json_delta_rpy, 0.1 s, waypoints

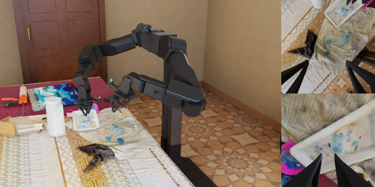R 537 -89 54, -3 0 -100, 59 80 -2, 33. L 432 251 213, 26 -30 -92, -76 -65 0, 99. Base. Camera 852 1621 805, -34 -88 -34, -93 36 0

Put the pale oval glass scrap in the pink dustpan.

{"right": {"position": {"x": 8.8, "y": 33.1, "z": 3.9}, "rotation": {"roll": 0.6, "pitch": -0.8, "yaw": 3.7}, "grip": 0.35}, "left": {"position": {"x": 0.5, "y": -0.5, "z": -0.3}, "rotation": {"roll": 0.2, "pitch": 0.4, "yaw": 0.8}}}
